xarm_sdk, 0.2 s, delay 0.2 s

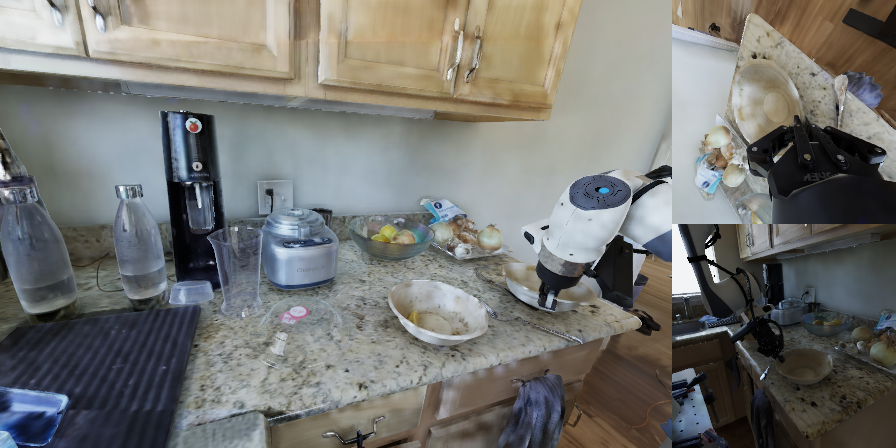R 405 -16 51, 28 -49 -83, -41 71 -57, 8. Camera 89 679 398, 87 -39 -31, -39 -92 5
arm.set_servo_cartesian([405.0, -15.8, 51.4, -145.6, -0.1, -150.1])
arm.set_gripper_position(79)

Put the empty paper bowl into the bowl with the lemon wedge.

arm.set_servo_cartesian([403.7, -15.8, 53.5, -145.5, -0.1, -149.9])
arm.set_gripper_position(1)
